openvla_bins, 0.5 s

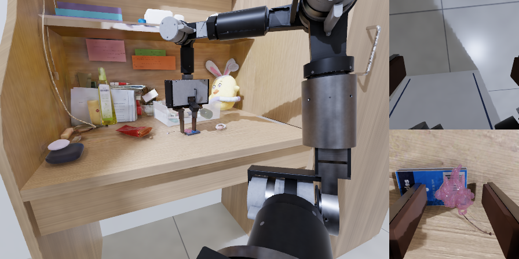R -22 -5 645, 0 95 30, -84 17 -52, 40. L -353 349 -49, -2 97 26, 28 26 -93, 74. Base. Head -62 17. Camera 215, -1 -95 -31

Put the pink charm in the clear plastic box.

128 129 129 128 127 128 77 128 128 128 128 128 128 255 128 128 128 128 128
